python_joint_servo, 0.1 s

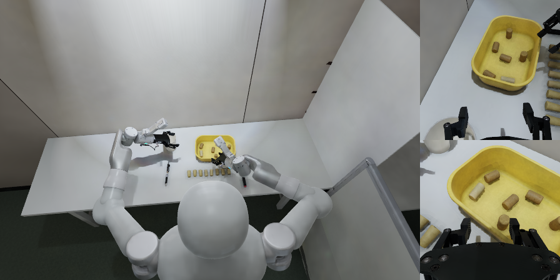R joints 65 46 -76 -107 91 40 -31, 515 -62 105, 61 40 -68, 58 -81 4, 47. L joints -67 40 52 -58 -29 23 -71, 593 169 187, 27 -77 -58, -95 -33 0, 71. Camera -112 7 1248, 55 -3 -84, -6 -100 -1
right.servo_j([1.130, 0.797, -1.334, -1.865, 1.584, 0.692, -0.539])
right.gripper.move(0.047)
left.servo_j([-1.164, 0.705, 0.905, -1.012, -0.512, 0.406, -1.245])
left.gripper.move(0.071)

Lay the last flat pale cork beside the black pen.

right.servo_j([1.219, 0.749, -1.387, -1.725, 1.413, 0.741, -0.225])
